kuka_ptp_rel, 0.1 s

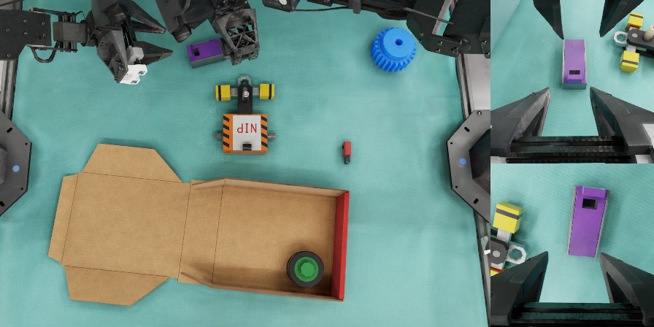R joints -27 40 -22 7 65 -52, 228 31 58, -4 15 -99, 93 38 2, 51. L joints 44 3 54 -127 29 147, 215 137 86, 23 -78 -58, -96 -29 1, 40. Camera -160 13 786, 22 -2 -98, -1 -100 2

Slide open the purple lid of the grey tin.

R: PTP_REL {A1 -0.24, A2 -0.23, A3 0.52, A4 0.53, A5 -0.39, A6 0.27}
R: GRIP(52.3)
L: PTP_REL {A1 -0.17, A2 0.39, A3 -0.23, A4 -0.49, A5 0.01, A6 0.39}
L: GRIP(40.3)
